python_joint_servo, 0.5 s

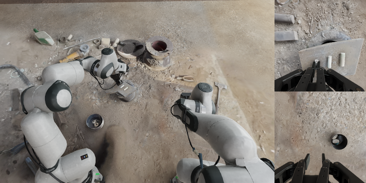R joints -8 -27 9 -164 8 135 -6, 333 -300 172, -3 3 -100, 0 -100 -3, 36. L joints 27 33 -43 -109 27 134 17, 625 166 132, 5 -6 -100, -72 -69 1, 9. Camera -95 -26 1170, 53 4 -85, 4 -100 -2
right.servo_j([-0.141, -0.467, 0.160, -2.856, 0.135, 2.354, -0.107])
right.gripper.move(0.036)
left.servo_j([0.478, 0.570, -0.744, -1.905, 0.466, 2.345, 0.300])
left.gripper.move(0.009)

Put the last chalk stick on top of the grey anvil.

right.gripper.move(0.037)
left.servo_j([0.478, 0.564, -0.743, -1.911, 0.469, 2.353, 0.296])
left.gripper.move(0.022)
